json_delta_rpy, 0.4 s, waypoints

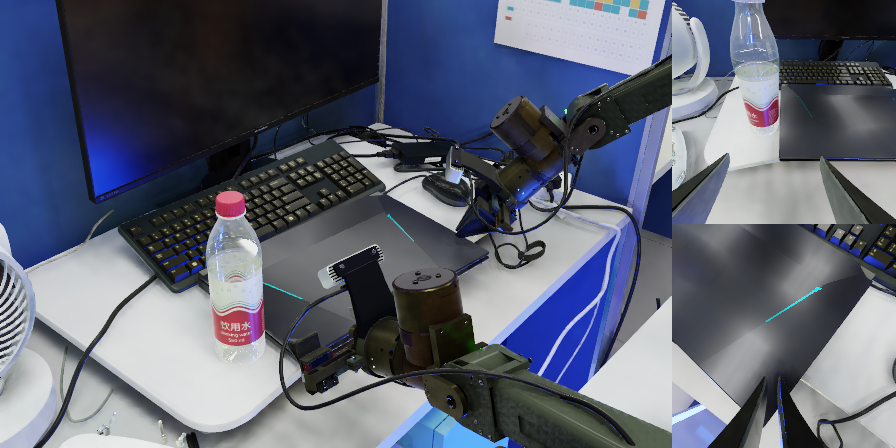R 320 -94 52, 52 37 -77, 59 -81 0, 12. L 266 255 99, 94 -9 -32, -10 -100 -1, 87. Camera -214 755 653, 59 -63 -51, -73 -68 0

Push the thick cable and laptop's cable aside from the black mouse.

{"right": {"position": {"x": 30.5, "y": -31.4, "z": 32.2}, "rotation": {"roll": -3.1, "pitch": 4.5, "yaw": -15.8}, "grip": 0.84}, "left": {"position": {"x": 9.7, "y": 5.9, "z": 13.4}, "rotation": {"roll": -0.1, "pitch": -0.2, "yaw": 0.2}, "grip": 1.00}}
